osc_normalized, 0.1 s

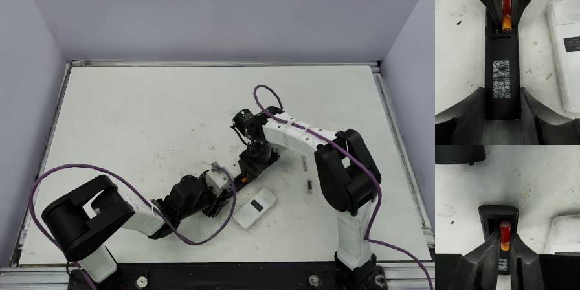R 293 -70 26, 2 -4 -100, -79 -62 1, 9. L 237 12 19, 54 -70 -46, -79 -61 0, 40. Camera -153 26 947, 51 0 -86, -1 -100 0

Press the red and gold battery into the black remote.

[0.012, 0.010, 0.000, 0.004, -0.006, 0.000, 0.46, 0.000, 0.000, 0.000, 0.000, 0.000, 0.000, 0.56]
